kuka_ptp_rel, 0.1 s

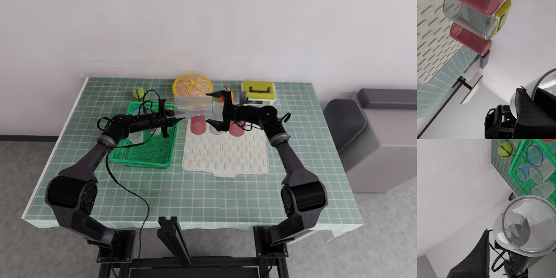R joints 12 91 -82 72 47 41, 398 -61 318, 51 79 -32, -53 0 -85, 94. L joints -11 92 -71 -79 44 -28, 402 50 273, 48 -82 -31, 59 5 81, 13. Camera -147 -25 926, 56 -4 -83, -3 -100 3

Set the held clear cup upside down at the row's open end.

R: PTP_REL {A1 0.36, A2 0.61, A3 -0.64, A4 -0.09, A5 -0.06, A6 0.08}
R: GRIP(91.3)
L: PTP_REL {A1 0.03, A2 0.10, A3 -0.04, A4 -0.06, A5 0.02, A6 0.09}
L: GRIP(0.0)
